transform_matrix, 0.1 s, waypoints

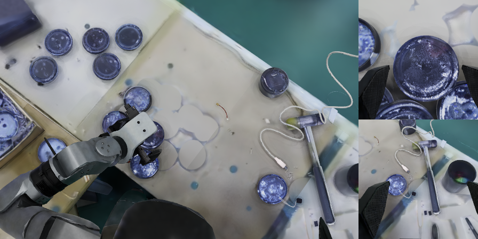R 165 -281 189, 76 31 -57, 36 -93 -3, 82. L 229 114 21, 48 -36 -80, -59 -81 1, 77. Camera 91 1 973, 20 6 -98, 30 -95 0
right matrix: 0.544 0.358 0.759 0.165 0.182 -0.933 0.309 -0.281 0.819 -0.030 -0.573 0.189; gripper: 0.082
left matrix: 0.647 -0.592 0.480 0.229 -0.468 -0.806 -0.363 0.114 0.602 0.010 -0.799 0.021; gripper: 0.077

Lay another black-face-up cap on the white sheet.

right matrix: 0.543 0.358 0.759 0.165 0.183 -0.933 0.310 -0.281 0.819 -0.030 -0.573 0.189
left matrix: 0.641 -0.592 0.488 0.232 -0.465 -0.806 -0.367 0.113 0.610 0.009 -0.792 0.021; gripper: 0.040
